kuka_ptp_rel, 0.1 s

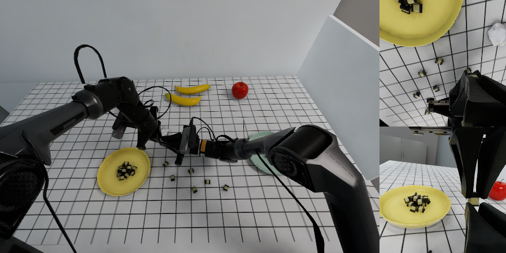R joints 35 134 -72 -47 -64 13, 358 140 90, 19 98 -4, 97 -18 13, 12. L joints -17 103 -79 -13 63 -88, 357 155 116, 10 -20 -97, 97 -18 14, 12. Camera 28 33 583, 63 2 -78, 0 -100 -3

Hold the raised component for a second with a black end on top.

R: GRIP(0.0)
L: PTP_REL {A1 0.00, A2 0.00, A3 0.00, A4 0.00, A5 -0.01, A6 0.05}
L: GRIP(0.0)
